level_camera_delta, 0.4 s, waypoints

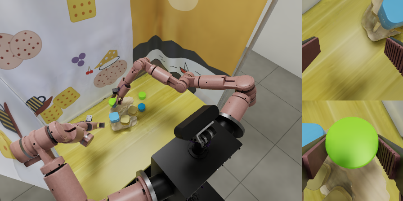R -241 1037 708, -52 84 -17, -30 0 95, 54. L -327 1022 543, 1 85 53, 100 0 -2, 80. Camera 1226, 0 82 57, 100 0 0

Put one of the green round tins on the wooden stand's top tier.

R501505500500500499494 L500500500500500500502
